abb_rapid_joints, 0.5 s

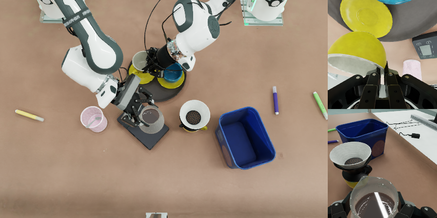R joints 37 34 1 -99 99 158 -120, 618 -21 173, 34 74 -58, 91 -41 1, 74. L joints -35 28 -20 -114 -76 166 -89, 407 -55 139, 5 -66 -75, 95 27 -17, 7. Camera 880 28 1038, -32 -1 -95, -1 100 0
T_ROB_R: MoveAbsJ [36.9,34.4,0.7,-99.0,99.1,158.1,-119.6], vmax, fine, tool0;
T_ROB_R: g_MoveTo 74.2;
T_ROB_L: MoveAbsJ [-34.6,28.1,-20.3,-113.8,-76.1,166.0,-89.1], vmax, fine, tool0;
T_ROB_L: g_MoveTo 7.5;

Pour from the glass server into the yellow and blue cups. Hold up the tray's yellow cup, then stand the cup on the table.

T_ROB_R: MoveAbsJ [31.9,28.3,0.8,-97.6,67.0,123.8,-114.0], vmax, fine, tool0;
T_ROB_R: g_MoveTo 34.2;
T_ROB_L: MoveAbsJ [-25.4,16.8,-16.2,-125.4,-74.8,153.7,-85.2], vmax, fine, tool0;
T_ROB_L: g_MoveTo 0.3;
